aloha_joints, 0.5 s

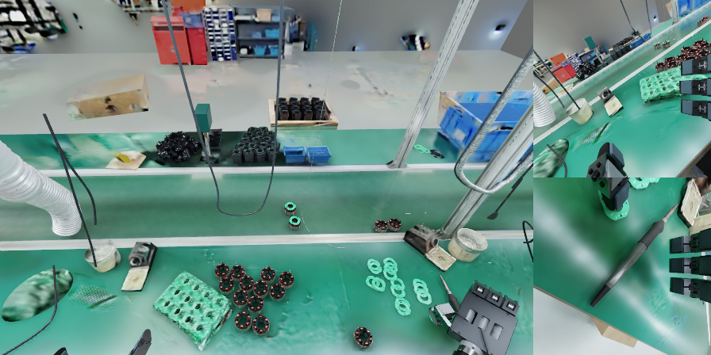R joints 73 -71 -104 -63 84 -87 -55, 332 -548 27, 10 -17 -98, -9 98 -18, 97, tips -114 -48 141, -145 -155 136, -122 -178 135, -95 -196 128. L joints -9 -65 -158 134 -116 -81 -17, 218 409 141, 89 29 -35, 30 -95 -3, 114, tips -111 41 144, -161 174 130, -136 197 130, -109 215 122. Torso joints 27. Base. Camera 41 2 816, 75 0 -66, 0 -100 0
[-0.155, -1.137, -2.763, 2.345, -2.030, -1.422, -0.290, 1.00, -0.111, 0.041, 0.144, -0.161, 0.174, 0.130, -0.136, 0.197, 0.130, -0.109, 0.215, 0.122, 1.278, -1.241, -1.821, -1.101, 1.472, -1.519, -0.954, 0.85, -0.114, -0.048, 0.141, -0.145, -0.155, 0.136, -0.122, -0.178, 0.135, -0.095, -0.196, 0.128, 0.027, 0.000, 0.000, 0.000]

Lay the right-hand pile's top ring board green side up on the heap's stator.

[-0.155, -1.137, -2.763, 2.345, -2.030, -1.422, -0.290, 1.00, -0.112, 0.041, 0.144, -0.161, 0.174, 0.130, -0.135, 0.196, 0.130, -0.109, 0.215, 0.122, 1.245, -1.242, -1.820, -1.141, 1.473, -1.522, -0.978, 0.84, -0.114, -0.049, 0.141, -0.144, -0.154, 0.136, -0.122, -0.178, 0.135, -0.095, -0.195, 0.128, 0.027, 0.000, 0.000, 0.000]
